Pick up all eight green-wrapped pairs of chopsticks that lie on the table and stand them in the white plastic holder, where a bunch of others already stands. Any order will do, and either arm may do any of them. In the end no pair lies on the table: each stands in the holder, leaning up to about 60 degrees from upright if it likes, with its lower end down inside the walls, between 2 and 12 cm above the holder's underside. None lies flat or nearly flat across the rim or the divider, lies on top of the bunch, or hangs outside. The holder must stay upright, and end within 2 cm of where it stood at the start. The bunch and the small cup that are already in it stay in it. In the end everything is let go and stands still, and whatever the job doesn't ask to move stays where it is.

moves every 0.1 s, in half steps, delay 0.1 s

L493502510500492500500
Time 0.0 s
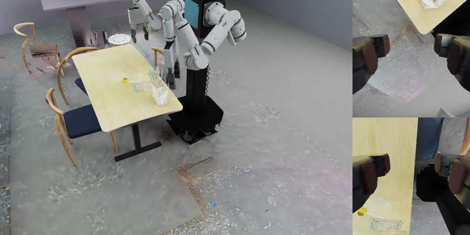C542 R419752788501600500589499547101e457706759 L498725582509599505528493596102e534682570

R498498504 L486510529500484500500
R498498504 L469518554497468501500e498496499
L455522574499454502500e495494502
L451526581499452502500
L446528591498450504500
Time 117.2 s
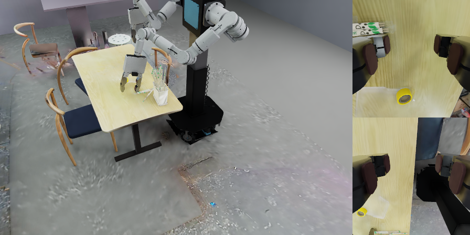C542 R419752787501600500589499547101e457706759 L412784642472595486413469462102e513705623

L556504527
L555504525
L553504524e534550530
L553504524e537550538
L543504526
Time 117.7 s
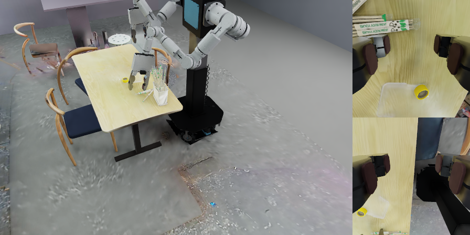C542 R419752787501600500589499547101e457706759 L424784647472595486413468462102e520716627

L529502514
L514502507
L505500503e509512522
L501482498e501504525
L502466505
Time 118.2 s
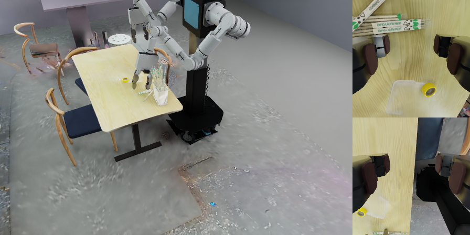C542 R419752787501600500589499547101e457706759 L431784650472595486413469462102e524721632

L515448528507500499500
L531434551514498498500
L553434569522504491500
L567436576527512486500
L575436569528520485500
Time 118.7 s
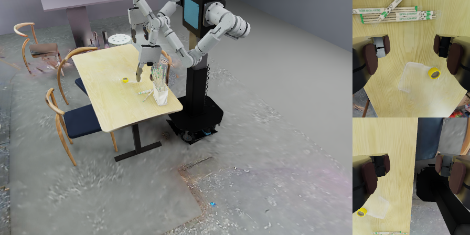C542 R419752787501600500589499547101e457706759 L439772660476597496412477460102e522719637

L580434560529526486500
L582434543533534487500
L582436534535540488500e492484458
L580438524537540494500e500494442
L579440512538542499500
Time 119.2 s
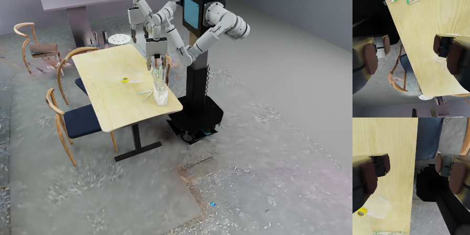C542 R419752787501600500589499547101e457706759 L463754676495594533401500487102e519715634

L579448508542544505500
L578452505544544511500e535526435
L574458499547540517500e556540418
L574466490549536522500
L572476491550530529500
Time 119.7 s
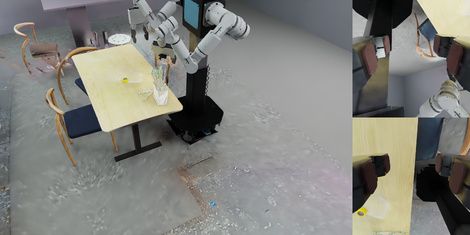C542 R419752787501600500589499547101e457706759 L484740678507574567405485527102e528721620

L566482493552524535500e600566465
L563498491551516541500e615574483
L560512487549508545500
L549530495546494547500
L542548501543484548500
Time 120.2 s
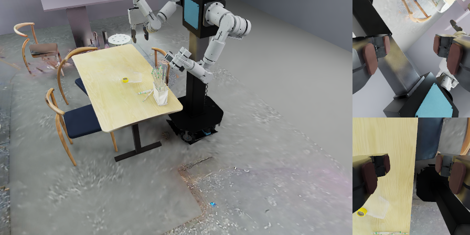C542 R419752787501600500589499547101e457706759 L501738677500537593427437526102e555738619

L529572510533472541500
L515592514527460536500e653534607
L503604521519452525500e648514620
L495612524512448512500
L486606524505444509500
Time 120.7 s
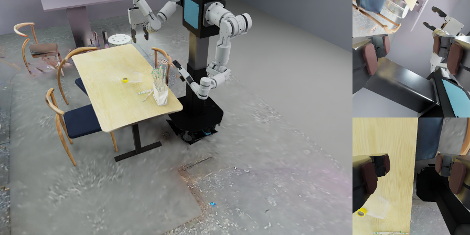C542 R419752787501600500589499547101e457706759 L504760680461509592455411489102e591747646

L480602522500442504500
L479590516496438503500e588434651
L475580510492434503500e622414632
L485564504487434505500
L489550499484434505500
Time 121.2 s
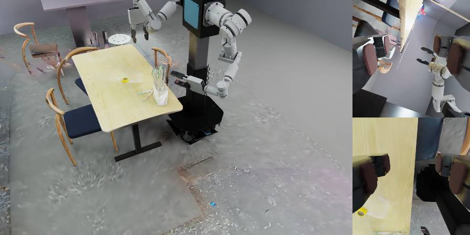C542 R419752787501600500589499547101e457706759 L496784682416508554475407474102e616733682

L492532489479438507500e617404542
L495522484473440509500e580432524
L491508478471450508500
L488502474471456504500
L484496479481472502500e508498497
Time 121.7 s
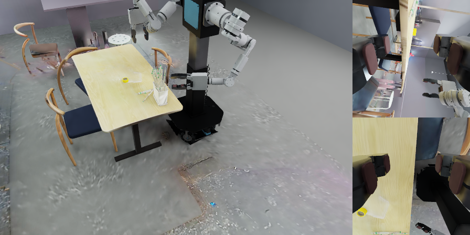C542 R419752787501600500589499547101e457706759 L492789675400505501495400493102e638714693

L485498490491486500500e504506491
L489498495493494501500
hold
hold
hold
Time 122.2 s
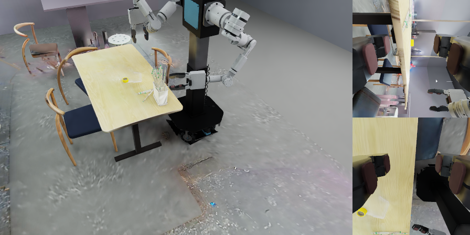C542 R419752787501600500589499547101e457706759 L489788673401504490496400501102e640715691

hold
L508494506504508500500
L517488511508518502500
L514468521513540502500e592530349
L510454529519558503500e597546273
L509434536517568506500
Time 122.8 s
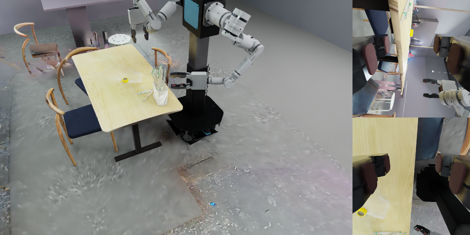C542 R419752787501600500589499547101e457706759 L491784676401503511496400492102e649718671

L506432532517570506500
L509422527517570506500
L513418520515568505500
L513414513513566500500
L513410509512566495500e365480304
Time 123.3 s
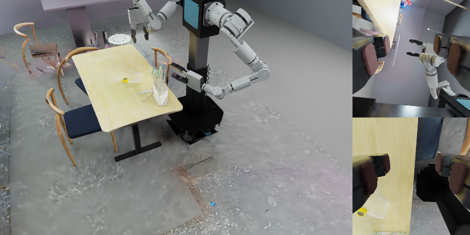C542 R419752787501600500589499547101e457706759 L494763683426492567489403476102e642726607

L515406505508562484500e358454318
L513406500505560476500
L509412500497554465500
L496420496487550458500
L487430496477540451500
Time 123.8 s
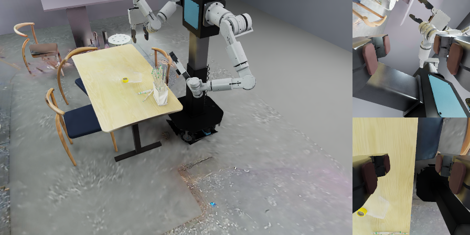C542 R419752787501600500589499547101e457706759 L498739685471499596452414484102e605713567

L467444495468530448500e348382429
L453460495460516449500e356376449
L439474492453506450500
L428490491451494455500
L415502491448484461500
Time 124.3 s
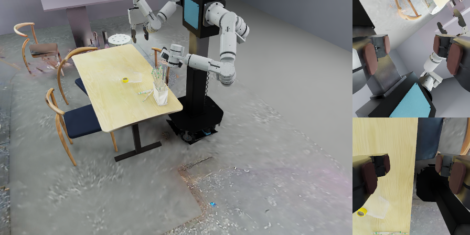C542 R419752787501600500589499547101e457706759 L487730684496538592414452516102e568685553

L411516485450476471500e396428525
L406524483451470478500e406446536
L404532482456464485500
L406542478458464490500
L406546469460464496500e421512557
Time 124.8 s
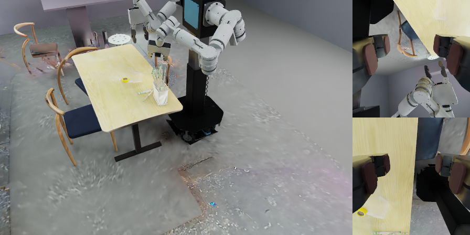C542 R419752787501600500589499547101e457706759 L462737678487576564402482502102e542666560

L405550471462464499500e418544571
L410556471466464501500
L412558465468464502500
L415564456470468503500e435614613
L416566454470470501500e446668659
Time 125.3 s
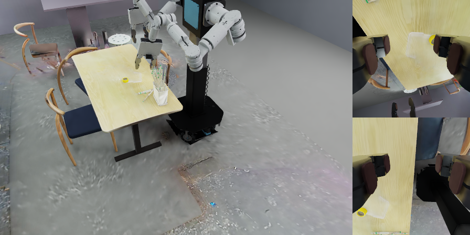C542 R419752787501600500589499547101e457706759 L436751665471592526406478473102e523675579

L425572458474470498500
L432574457474474498500
L439566443470480497500e469524599
L448560447474482494500e471512595
L469546467483488494500
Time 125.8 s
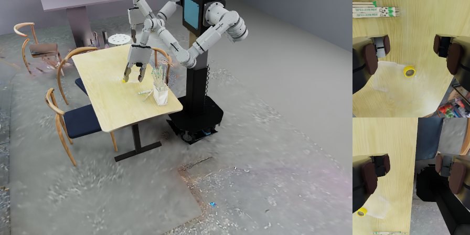C542 R419752787501600500589499547101e457706759 L417769649469595493415469458102e512696609

L484530479489494495500
L492514489495498497500e497508530
L496502498e501514521
L500502504
hold
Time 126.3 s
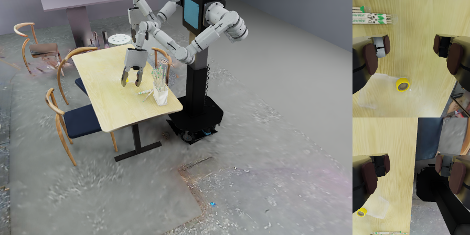C542 R419752787501600500589499547101e457706759 L413774644472595485416468456102e509697619

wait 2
L489502486
L481506471
L472510457e503510513
L467516450e503514517
L477530466
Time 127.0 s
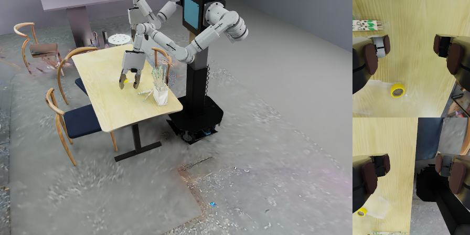C542 R419752787501600500589499547101e457706759 L409776638472595485416468457102e510697619

L483536471
L493534483
L502528492e508522511
L510518503e511526514
L517512511
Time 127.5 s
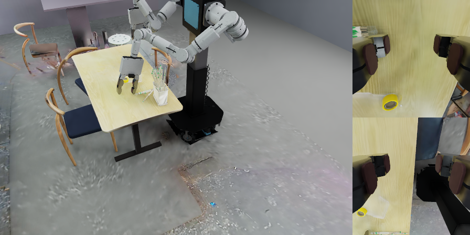C542 R419752787501600500589499547101e457706759 L406783633472595485416469456102e511700621

L529506519
L542502523
L551502528
L556502527e531554522
L559504529e535556533
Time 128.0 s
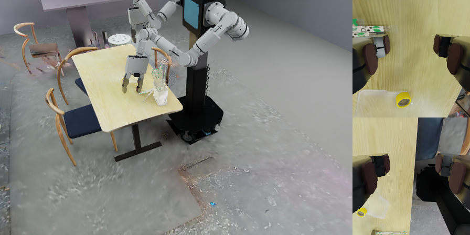C542 R419752787501600500589499547101e457706759 L416784638473595485416469457102e516708621

L560506536
L556504532
L554502531
L542502523e528536538
L530504517e525532544
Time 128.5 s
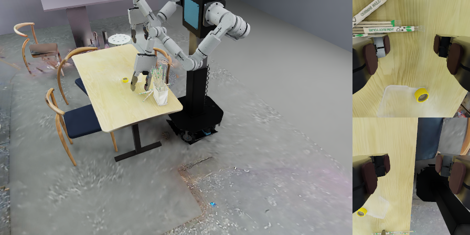C542 R419752787501600500589499547101e457706759 L430784645473595485415469457102e523719627

L518504513
L506500505
L500486500
L500474500
L499470502e491492518
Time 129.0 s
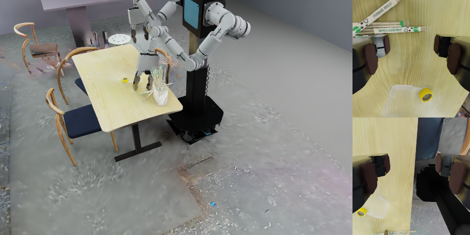C542 R419752787501600500589499547101e457706759 L434784646473595485416469456102e526723632

L497472501e491492518
L498486504
L499496502
hold
hold
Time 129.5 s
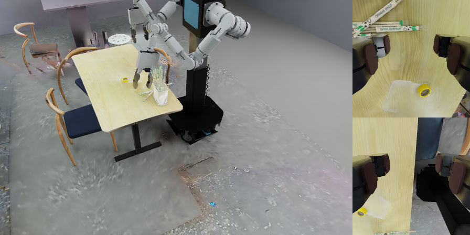C542 R419752787501600500589499547101e457706759 L434780647473595485416469456102e524721634

L504490515503500499500
L506480532504502500500
L528464561511508496500
L551454581517512493500
L567444586523522489500
L576440580525528486500
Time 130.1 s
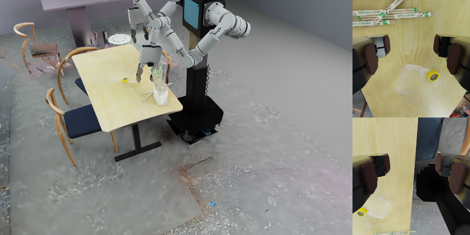C542 R419752787501600500589499547101e457706759 L442771661477597496411477460102e522719639

L580436564526534484500e476472477
L581432553528542485500e477470471
L582434538530544488500
L582436534534546490500
L581442526538548496500e502498450
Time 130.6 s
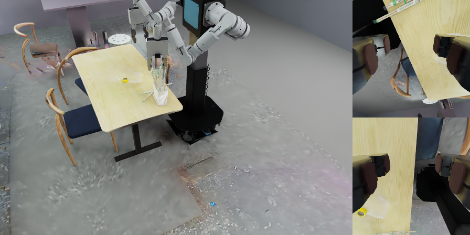C542 R419752787501600500589499547101e457706759 L465755677496596528400498493102e519715635

L579444521542548501500e512506430
L578454505546546507500
L575458506549546513500
L571468501552540521500e566550430
L570476499555534525500e586562424
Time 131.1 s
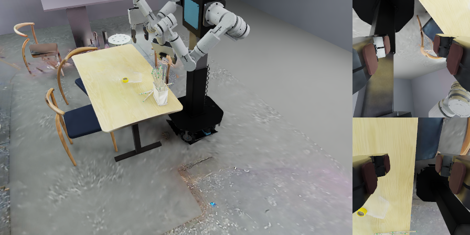C542 R419752787501600500589499547101e457706759 L485741682511576564408483536102e526720624

L569496492554524531500
L562504497556518536500
L555524498554506544500
L547540501552496548500e654580545
L538566505544480546500e675570566
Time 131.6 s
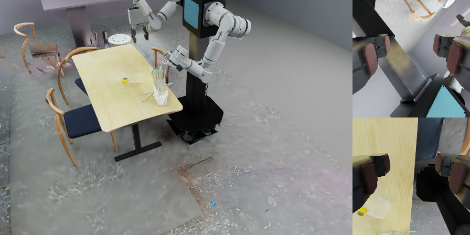C542 R419752787501600500589499547101e457706759 L501742682504539592433433532102e555738621

L528586507539468544500
L514602512528458534500
L502612514519450525500
L491610513509444518500
L486608511502438510500e625466635
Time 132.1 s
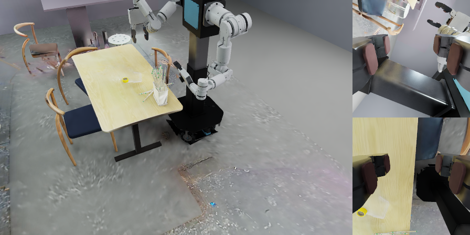C542 R419752787501600500589499547101e457706759 L504766684462510592462408494102e594747647

L481594506496434504500e616444649
L483584503493432501500
L479562492489430504500
L478546485487428505500e632386603
L485528481483430507500e642388561
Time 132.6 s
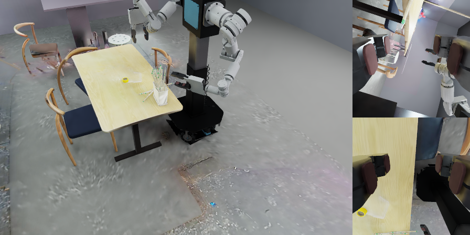C542 R419752787501600500589499547101e457706759 L496787682414510550479404484102e619730684

L494518486480434508500
L488506479479442510500
L483498476479448510500e523482503
L480494481486466506500e509502491
L481500493495484502500
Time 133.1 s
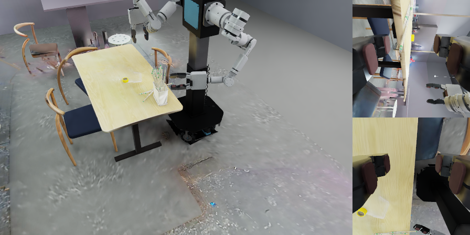C542 R419752787501600500589499547101e457706759 L491788674400504495496400498102e639713693

L487498494497492501500
L496500500e503502495
Le507502490
hold
hold
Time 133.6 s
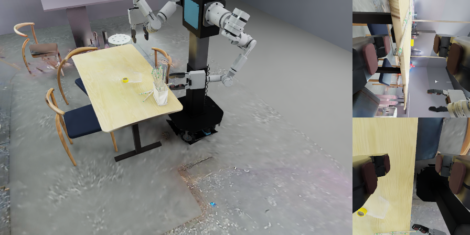C542 R419752787501600500589499547101e457706759 L489788673401504490496400500102e639714693

hold
L496506500500500500477
L490514502500500500477
L486520502498500499476e503528468
L486522502498500499480e504532460
L490518506502502501485
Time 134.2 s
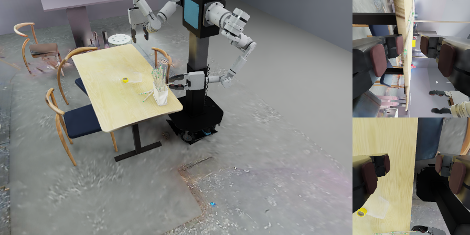C542 R419752787501600500589499547101e457706759 L487791673401504489496400501049e638717690

L490512502502502501483
L496506500500500500489
L498500499497500501491e514514467
L500502500e521518457
L502502505
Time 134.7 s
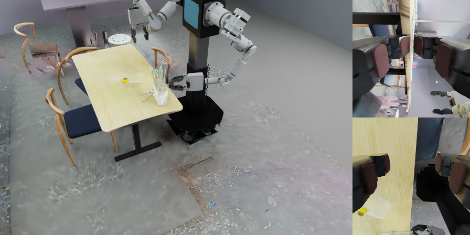C542 R419752787501600500589499547101e457706759 L485793673401504489496400501020e639721684

L501500503503500499495
L500500500500500500493
L499500502500500500507e509508478
Le509508478
L496498512
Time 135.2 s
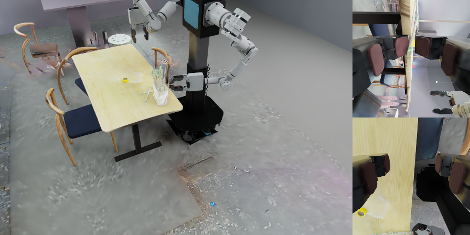C542 R419752787501600500589499547101e457706759 L485793673401504489496400500013e640723681

L493496514
L492484516
L492474516
L496482507500500500505
L499496502
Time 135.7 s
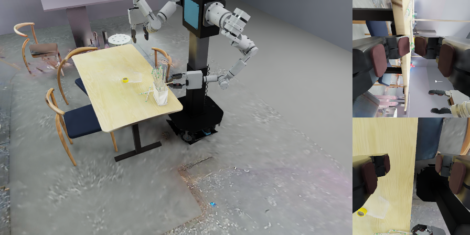C542 R419752787501600500589499547101e457706759 L483789677401503490497400500015e641722682

hold
hold
L499508502
L499516502
L500516500
L498512499
